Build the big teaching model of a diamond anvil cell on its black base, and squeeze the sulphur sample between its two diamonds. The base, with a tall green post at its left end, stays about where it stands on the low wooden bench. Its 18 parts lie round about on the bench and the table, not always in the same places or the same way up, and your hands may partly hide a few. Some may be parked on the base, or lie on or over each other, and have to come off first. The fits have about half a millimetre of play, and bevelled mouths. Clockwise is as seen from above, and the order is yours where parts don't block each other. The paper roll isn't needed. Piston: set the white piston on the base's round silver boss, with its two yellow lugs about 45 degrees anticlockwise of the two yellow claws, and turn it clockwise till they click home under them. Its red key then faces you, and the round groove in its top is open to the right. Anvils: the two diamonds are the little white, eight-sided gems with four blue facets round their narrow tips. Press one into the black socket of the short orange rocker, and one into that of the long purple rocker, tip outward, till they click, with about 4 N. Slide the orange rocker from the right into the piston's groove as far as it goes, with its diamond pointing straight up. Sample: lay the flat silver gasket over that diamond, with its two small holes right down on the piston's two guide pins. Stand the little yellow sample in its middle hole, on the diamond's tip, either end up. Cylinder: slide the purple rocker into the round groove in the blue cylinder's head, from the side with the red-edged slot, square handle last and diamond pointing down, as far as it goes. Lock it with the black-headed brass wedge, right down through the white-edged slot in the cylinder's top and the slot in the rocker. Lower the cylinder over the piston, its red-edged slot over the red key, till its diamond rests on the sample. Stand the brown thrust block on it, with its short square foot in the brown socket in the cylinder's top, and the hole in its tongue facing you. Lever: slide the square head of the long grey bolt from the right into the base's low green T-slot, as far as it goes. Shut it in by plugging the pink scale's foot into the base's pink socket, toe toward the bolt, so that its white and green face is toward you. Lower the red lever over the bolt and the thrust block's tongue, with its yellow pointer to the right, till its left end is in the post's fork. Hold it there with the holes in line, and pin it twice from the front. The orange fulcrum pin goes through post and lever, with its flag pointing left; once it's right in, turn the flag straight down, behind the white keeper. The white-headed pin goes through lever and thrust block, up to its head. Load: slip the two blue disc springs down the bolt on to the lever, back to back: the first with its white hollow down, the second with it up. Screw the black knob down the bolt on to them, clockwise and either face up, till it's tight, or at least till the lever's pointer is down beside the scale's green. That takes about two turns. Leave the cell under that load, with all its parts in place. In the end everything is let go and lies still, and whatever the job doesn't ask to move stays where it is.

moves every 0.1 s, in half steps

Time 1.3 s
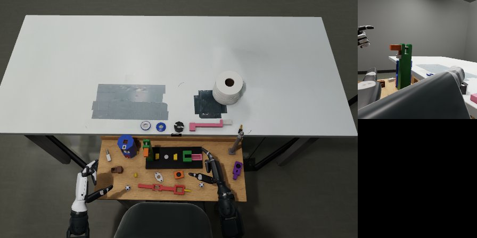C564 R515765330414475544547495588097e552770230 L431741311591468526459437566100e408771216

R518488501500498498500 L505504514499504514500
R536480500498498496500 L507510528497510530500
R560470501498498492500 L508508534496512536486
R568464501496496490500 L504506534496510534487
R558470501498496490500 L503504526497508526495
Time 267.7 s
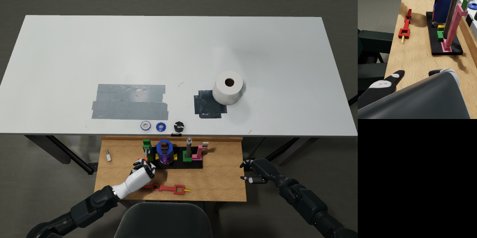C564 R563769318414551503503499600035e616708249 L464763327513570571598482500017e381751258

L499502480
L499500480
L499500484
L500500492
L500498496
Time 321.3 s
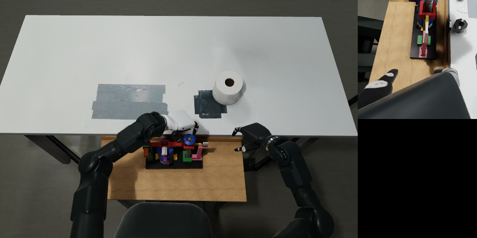C564 R553742341435576497494499600053e603722268 L509738342537576446581501558043e428719313

hold
hold
hold
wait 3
L500502502506494498490
L498504506510486496490
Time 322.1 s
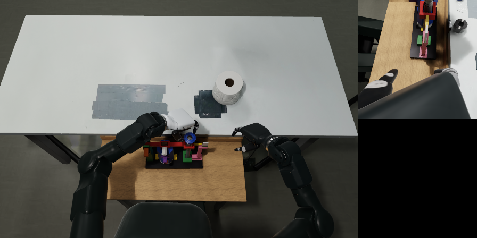C564 R553742341435576497494499600054e603722268 L510736344540577450579498561043e427719313

L498506504512482495490
L496512500512482495490
L498516494514480495490
L498520490514476495490e542608458
L507520480504486492490
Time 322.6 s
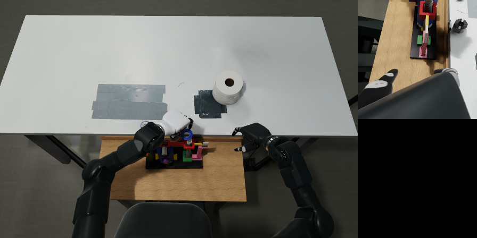C564 R553742341435576497494499600054e603722268 L508738348549582471566487574043e428729309

L519524469501488488490
L509522482510482492490
L511518479506484492490
L511524479498494494490e540552462
L507522488
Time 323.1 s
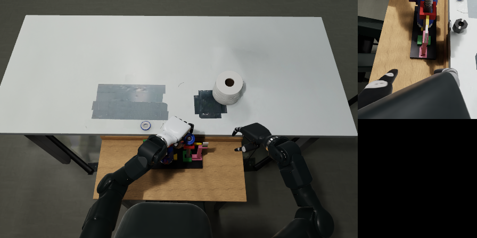C564 R553742341435576497494499600054e603722268 L510742344557580481556479580043e438745300

L504520494
L502518496e525526477
L502508502498504502490e531516485
L508504502492506500490
L506504504482506503490
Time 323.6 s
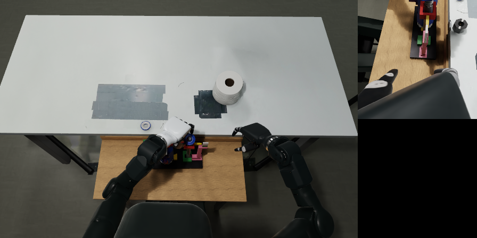C564 R553742341435576497494499600054e603722268 L510743345558579478557480580043e442748298

L502508504476506507490
L500506504474506507490
L502504504474506507490e493456532
L498504504484516507490
L490504508494528506490
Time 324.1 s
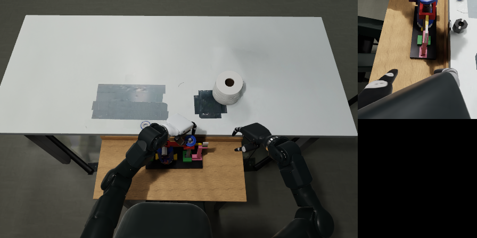C564 R553742341435576497494499600054e603722268 L511742344551575458567496574032e441740304

L492510506498530504494
L492514506500528504500
L494518504500518504500e467474516
L494524502498508504500e465476514
L490530502498504508500
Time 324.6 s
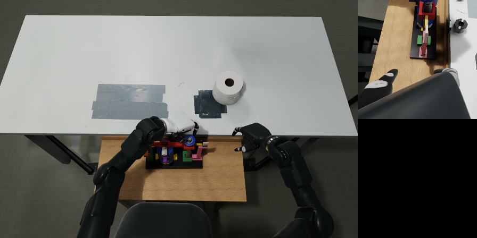C564 R553742341435576497494499600054e603722268 L511743344544575450579494562029e436735307

L492534500496504508500
L500500500500500500500
L500500500
hold
L498504500
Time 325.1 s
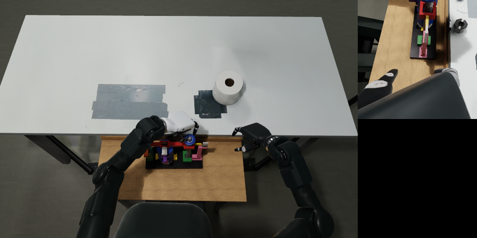C564 R553742341435576497494499600054e603722268 L511743345544574450579494561029e436734307

L498504500
L496504498500502502540
L494504498500502502540
L496502498500500500526
L498502498500500500510e488494503
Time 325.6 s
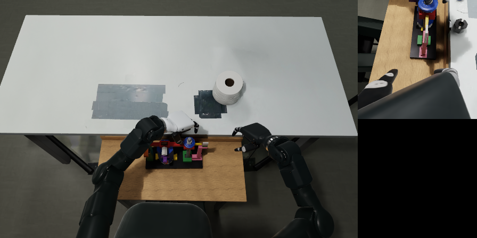C564 R553742341435576497494499600054e603722268 L511743345544575450579495561062e435734307

L498502498500500500506e488492503
hold
L500496502
hold
hold
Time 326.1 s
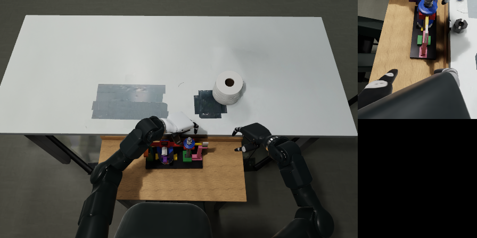C564 R553742341435576497494499600054e603722268 L510744345544575450579495561064e434733308

hold
hold
hold
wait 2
L498478500
L496454500
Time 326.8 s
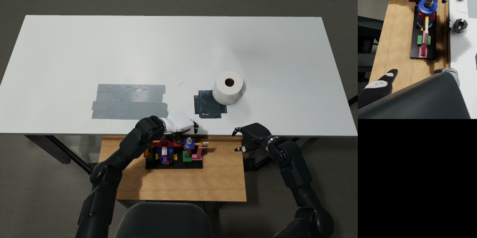C564 R553742341435576497494499600054e603722268 L510742344544575450579495561064e433732308

L473466517500494500506
L450490536502488500506e454474508
L440510539500488502500e444480503
L432526541500486506500
L438530541500486504500
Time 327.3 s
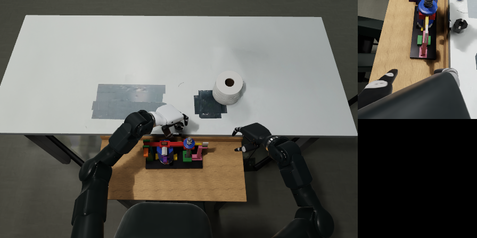C564 R553742341435576497494499600054e603722268 L500740352548575454573494568066e425728309

L438536539498488502500
L457530524498492502500
L457532524498490502500
L451534528500490502500e470500491
L441544535498488502500e466502492
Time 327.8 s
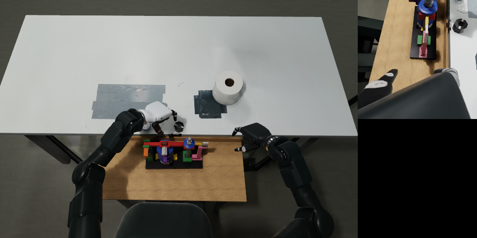C564 R553742341435576497494499600054e603722268 L491745359551575458568494573066e420729308

L453534524498490504500
L459534522498492502500
L455536526498492502500
L443546533498488502500
L457534522498490502500
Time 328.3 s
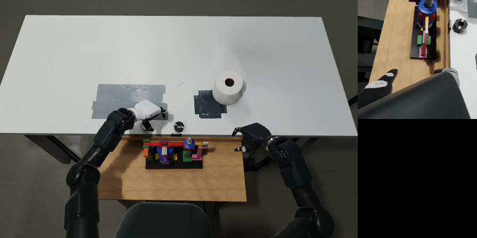C564 R553742341435576497494499600054e603722268 L480753366554575462562496578066e415730306

L459536520498492502500
L455540526498490502500
L443548533498486504500
L461536518498492502500
L465538516498492502500
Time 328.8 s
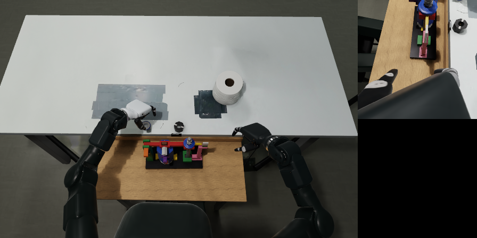C564 R553742341435576497494499600054e603722268 L470762373556576466555498584066e413731305

L461544522498492502500
L455550524498490502500
L469540515498492502500
L482536509498494502500
L490536504498496502500
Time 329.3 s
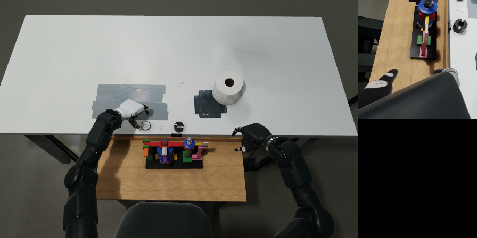C564 R553742341435576497494499600054e603722268 L462769379558576471548497588066e413731305

L494538502498496500500
L498534500
L498526498
L502522496498500502500
L506522496
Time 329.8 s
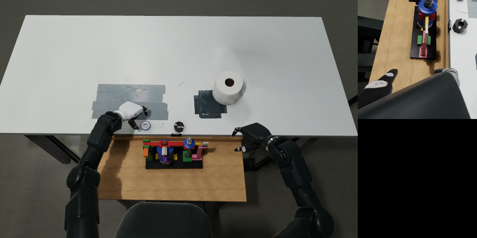C564 R553742341435576497494499600054e603722268 L461775380558576472546497589066e415732305

L508524494
L506524494e502500500
L504522494e500498500
L500516496
L498506500
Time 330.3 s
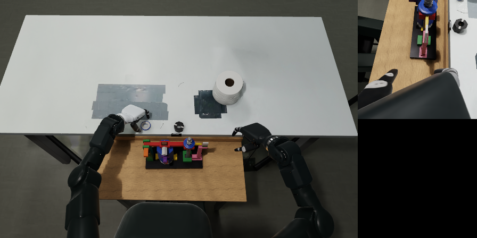C564 R553742341435576497494499600054e603722268 L462779378557577471547499588066e415733305

hold
hold
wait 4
L502508498
L504514498
L504518498
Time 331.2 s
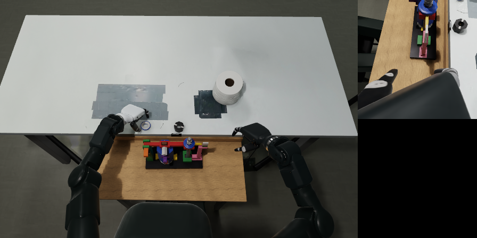C564 R553742341435576497494499600054e603722268 L462780379558576472545498589066e416733305

L508518498
L508520496
L508518494
L506512494
L504508494
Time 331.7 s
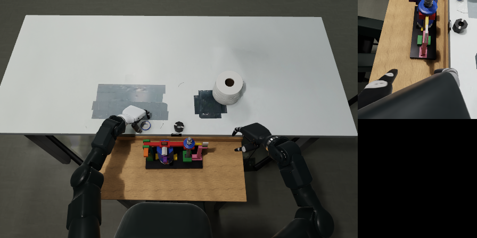C564 R553742341435576497494499600054e603722268 L463782379559576472545498589066e417734305

L502506496500502500460
L502506496500502500460
L502506496498502500479
L502506496498502500485
L502504496500500500485
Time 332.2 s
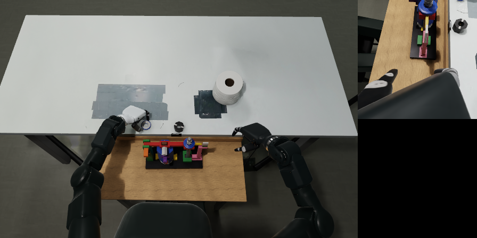C564 R553742341435576497494499600054e603722268 L463782379559576472545498589045e417734305

L502504496500500500485
L500506496
L498504500
L496504500
hold
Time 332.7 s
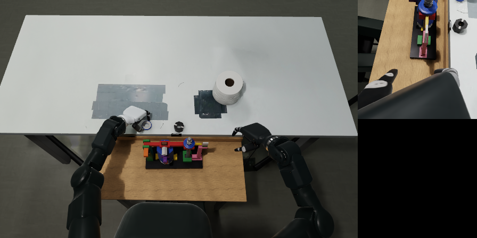C564 R553742341435576497494499600054e603722268 L464782379559576472546497589045e417734305

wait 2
L500472500
L502444502498502502490
L524414491500510500490
L543392482504518498490
L565384469506522496490
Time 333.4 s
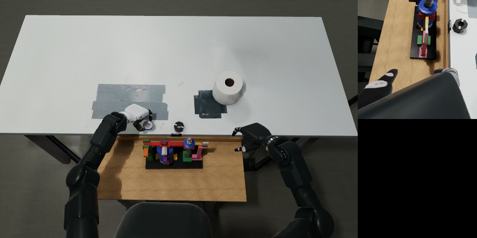C564 R553742341435576497494499600054e603722268 L468771374554576464552503585045e414731305

L572390461506522496490
L582400454506524496490
L586404450504524496490
L588406448504524496490
L590404446504526496490
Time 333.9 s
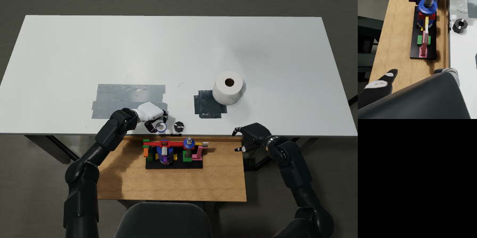C564 R553742341435576497494499600054e603722268 L484752361548575455566502575045e416726308

L592406444504526496490
L592408444504524498490
L593414442504524498490
L595416440504526496490
L578442448504522496490e535458518
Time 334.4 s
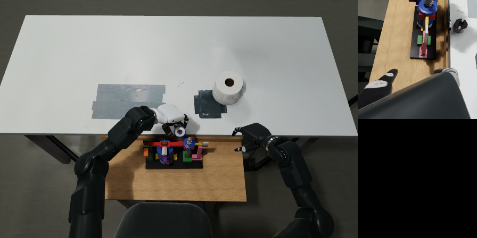C564 R553742341435576497494499600054e603722268 L501736349541575448577502563045e424720312

L556464463504516498490e521466513
L535482478504510500490
L527484483502506498490
L521486485
L514494491
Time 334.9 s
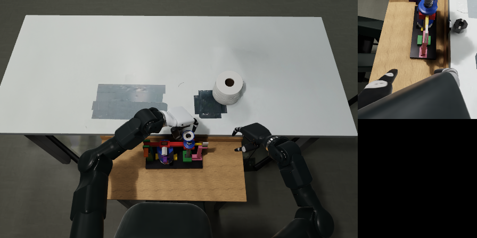C564 R553742341435576497494499600054e603722268 L509733343537575445582501558045e428716314

L508500494e494492502
L506506496e492494500
L502508498502504500490
L502504500
L502504498
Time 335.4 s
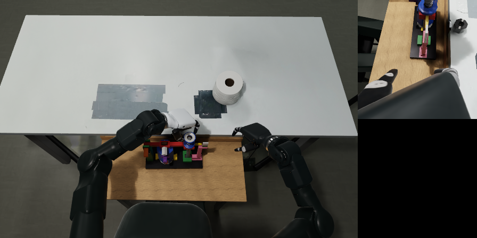C564 R553742341435576497494499600054e603722268 L510736343537575445583501556045e428716314

L504500498
L504496498
L504490498
L504490498
L504490498
L502492498
L502494498
L502496498
hold
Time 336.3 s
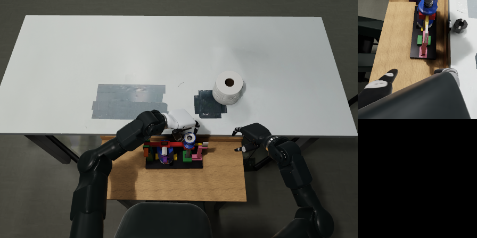C564 R553742341435576497494499600054e603722268 L510736343537575445583501556045e428717314

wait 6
L498504502510502490490
L494506506519502481490
L488518503517500481490
L486526499511498483490
L490526494509500486490
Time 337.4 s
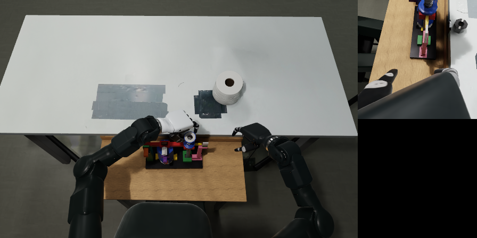C564 R553742341435576497494499600054e603722268 L510737343547576454583481553045e422724311

L490522494507500488490
L494522496504498494490
L496522498
L500520500
L500514500
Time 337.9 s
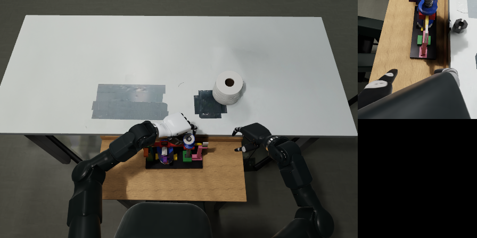C564 R553742341435576497494499600054e603722268 L509740342550575457581476553045e420729308

L500510500e508514496
L500506502e508512496
L502506498
L500506500
L498506500
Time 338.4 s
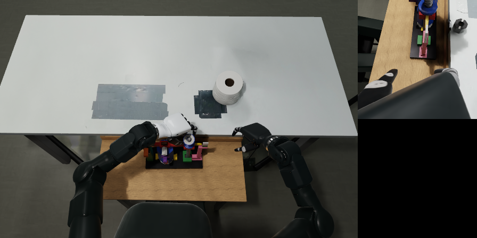C564 R553742341435576497494499600055e603722268 L509741342550575457581476553045e420730307

L500504500
hold
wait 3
L498504502498500500490
L496506504496498500490
L502504504496498502490
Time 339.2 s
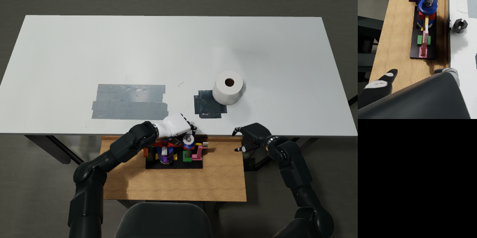C564 R553742341435576497494499600055e603722268 L509742343550575457581477553045e420731307

L508500506494500504490
L508498504490500510490
L504498506487500519490
L506496504485500521490
L508494506485500521490
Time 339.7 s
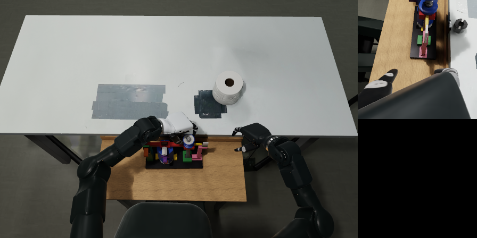C564 R553742341435576497494499600055e603722268 L509743343540575448583493555045e425725311

L506498504491500512490
L504500502496498506490
L500508500
L500514500
L500516500
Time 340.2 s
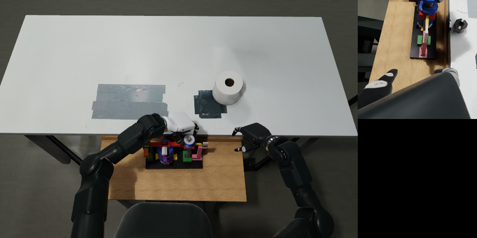C564 R553742341435576497494499600055e603722268 L510744344537575446583499556045e428723312

L500518500
L500518500
L500510500
L500510500
L500512500
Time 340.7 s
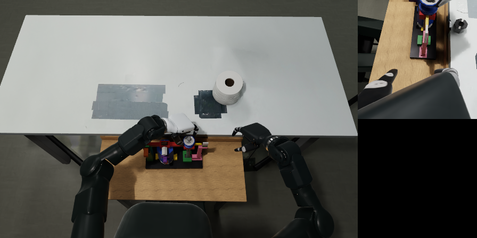C564 R553742341435576497494499600055e603722268 L510747344537575446583499556045e427724311

L500514500
L500508500
hold
hold
hold
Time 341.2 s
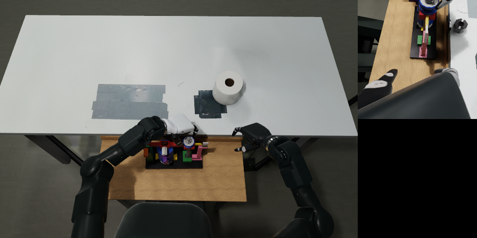C564 R553742341435576497494499600055e603722268 L509749344537575446583499556045e427725311

L502500500500502500525
L502500500500502500525
L500500500500500500516
L502498500500500500505
hold
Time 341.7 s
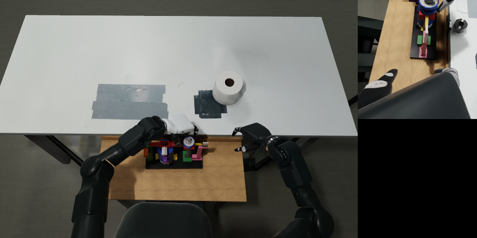C564 R553742341435576497494499600055e602722269 L509749344537575445583500556060e427725311

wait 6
R483504513502500500500 L498472502
R465508524502498498500 L498442506
R459506526 L498436510
R445506532504494500514 L474448503498494494500
R438508541504492498514 L452464492494488490500
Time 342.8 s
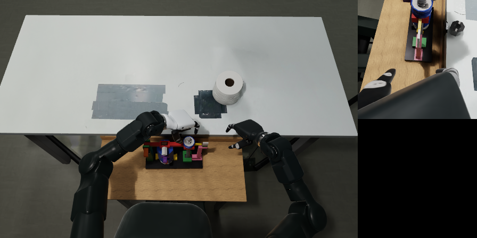C564 R547744346437577496493498600062e598724274 L508738343539573444583499556060e426720312

R428510543504492498508 L433474489489486488500
R424508545504492500500 L427488483489486488500
R422508546506490500500 L421500480489484488500
R422512546504490498500 L417506476489482486500
R441506531502492500500 L439510485492488492500
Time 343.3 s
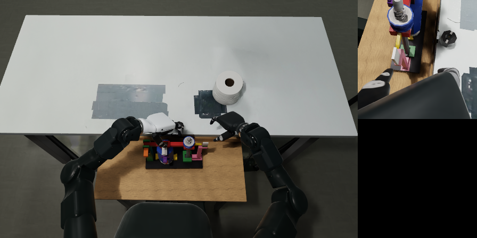C564 R533748356439579495487497599066e586725285 L493735339553564444575495565060e410725307

R441508531504494500500 L439510485494488494500
R440516537504494498500 L435508479494486492500
R430524539504492498500 L423508475494484490500
R441514527502492500500 L441510485494488494500e442510463
R443516525502492500500 L441510485496488494500e442506461
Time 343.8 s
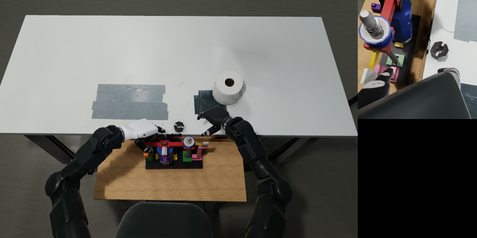C564 R522753363440580494484495599066e577726292 L481735335561558446569494572060e399730299

R443526533504492498500 L433508481498486496500
R438536537504492498500 L419512476496484496500
R445522522502492500500 L441510483496488496500
R447524522500494498500 L441512483498490498500
R447534528502492498500 L435510477498488498500
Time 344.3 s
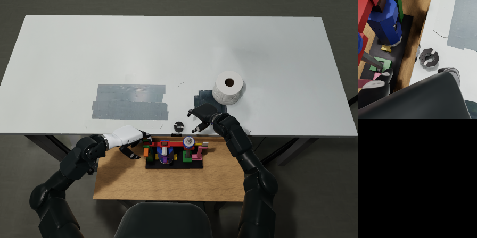C564 R512759370442581493479493598066e566725298 L469736331568554450563492577060e387731289

R441546531502492498500 L419512474498486498500
R449530518502494498500 L441510481498490500500
R458526510502494498500 L443512481498492502500
R464528512502494498500 L437508475500492500500
R470542511500496498500e457484516 L421508472500488502500
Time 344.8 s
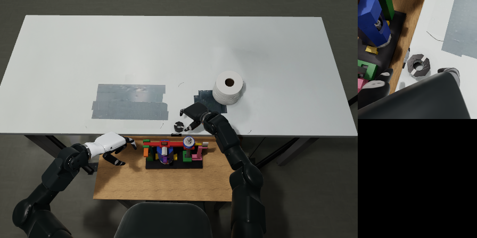C564 R504770376445583493475492596066e554724302 L453737326573553456556492583060e375731276

R474528505e471486513 L443508481500492502500
R482518501 L445510478500494504500
R488516501 L437508475500494504500
R492528498500498500500 L421510472500492506500
R492524496 L445508480500494506500
